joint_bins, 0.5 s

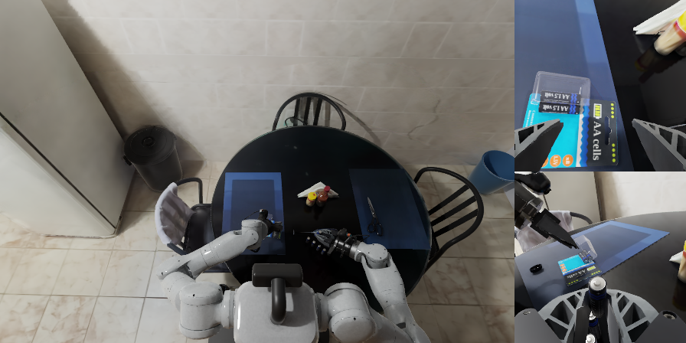R joints -117 -41 98 -102 41 3 49, 365 -216 107, 53 79 -32, 79 -59 -15, 13. L joints 56 -56 -29 -112 -101 25 62, 424 -12 73, 52 -34 -78, -17 -94 30, 64. Camera -139 45 1331, 56 1 -83, 2 -100 0

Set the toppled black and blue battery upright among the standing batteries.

102 145 155 130 116 128 132 23 116 111 152 154 151 142 158 204
